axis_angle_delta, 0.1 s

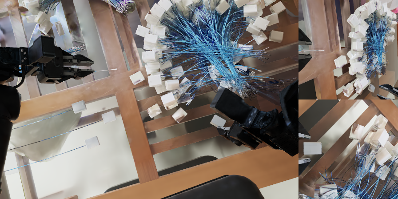R 215 -198 47, 27 21 -94, 64 -77 1, 33. L 467 94 41, -18 -80 -57, -98 22 0, 16. Camera 191 16 909, 16 -6 -98, -32 -95 0

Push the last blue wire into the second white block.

right position: -0.1 0.1 -0.1; rotation: 0.73 0.64 -0.23 0.1; gripper: 3.3
left position: 0.0 0.0 0.0; rotation: 0.01 -0.79 -0.62 0.2; gripper: 1.7
